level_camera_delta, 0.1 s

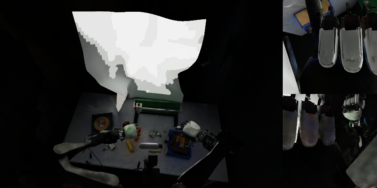R 249 1101 408, -70 69 -19, 51 28 -82, 96, tips 38 133 71, 41 7 80, 26 76 7, 41 75 -8, 54 72 -21. L -96 1167 436, 17 95 -27, 94 -8 34, 28, tips 45 -97 67, 45 -43 70, 25 -71 7, 30 -78 -18, 50 -69 -22. Camera 1288, -1 83 56, 100 2 0

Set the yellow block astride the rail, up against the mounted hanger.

R500500500 L492518487489496498506t500500500i500500500
